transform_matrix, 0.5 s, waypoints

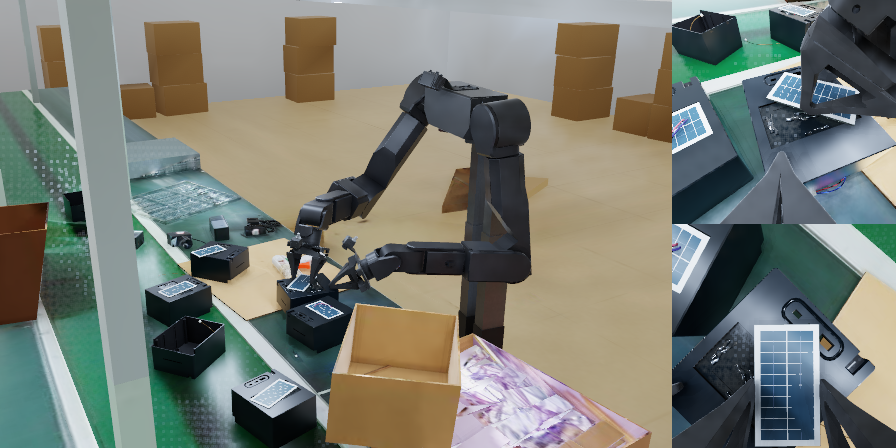R 489 62 93, 29 28 -92, 76 -65 4, 48. L 422 120 86, 87 -24 -44, -27 -96 0, 0. Camera 971 1695 867, -31 -89 -34, -94 33 0
right matrix: 0.586 0.757 0.290 0.489 0.704 -0.652 0.280 0.062 0.401 0.041 -0.915 0.093; gripper: 0.048
left matrix: 0.421 -0.269 0.866 0.422 -0.121 -0.963 -0.240 0.120 0.899 -0.003 -0.438 0.086; gripper: 0.000

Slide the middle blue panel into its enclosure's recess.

right matrix: 0.335 0.924 0.185 0.483 0.848 -0.381 0.367 0.067 0.410 0.034 -0.911 0.104; gripper: 0.043
left matrix: 0.440 -0.269 0.857 0.422 -0.125 -0.963 -0.239 0.120 0.889 -0.002 -0.457 0.081
